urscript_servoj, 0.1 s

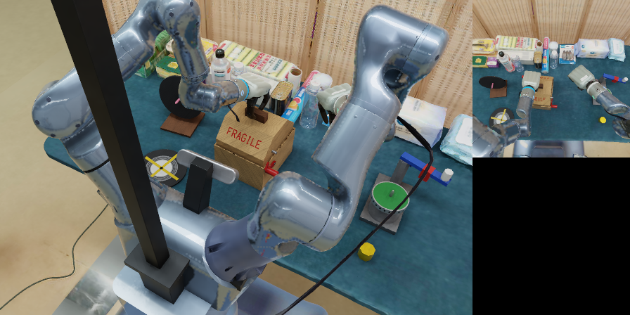R joints 104 -51 -31 -115 -39 46 -15, 440 -144 242, -10 12 -99, 78 63 -1, 30, tips -18 96 117, -36 120 140, -40 79 99, -55 78 85, -68 79 71. L joints -131 -82 25 -107 -37 51 16, 444 59 190, -2 -15 -99, 99 -10 0, 20, tips -7 98 114, 12 114 145, 17 79 86, 33 80 75, 51 81 70. Camera -310 -278 963, 58 31 -76, 47 -88 0
servoj([1.8193, -0.8850, -0.5440, -2.0120, -0.6832, 0.8070, -0.2643]) # right
rq_move(182) # right
set_thumb([-0.018, 0.096, 0.117]) # right
set_index([-0.036, 0.120, 0.140]) # right
set_middle([-0.040, 0.079, 0.099]) # right
set_ring([-0.055, 0.078, 0.085]) # right
set_little([-0.068, 0.079, 0.071]) # right
servoj([-2.2933, -1.4234, 0.4328, -1.8620, -0.6374, 0.8844, 0.2827]) # left
rq_move(208) # left
set_thumb([-0.007, 0.098, 0.114]) # left
set_index([0.012, 0.114, 0.145]) # left
set_middle([0.017, 0.079, 0.086]) # left
set_ring([0.033, 0.080, 0.075]) # left
set_little([0.051, 0.081, 0.070]) # left

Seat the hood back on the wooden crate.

rq_move(169) # right
set_thumb([-0.018, 0.096, 0.116]) # right
set_index([-0.036, 0.119, 0.140]) # right
set_middle([-0.040, 0.079, 0.098]) # right
servoj([-2.2921, -1.4277, 0.4360, -1.8580, -0.6393, 0.8844, 0.2863]) # left
rq_move(255) # left
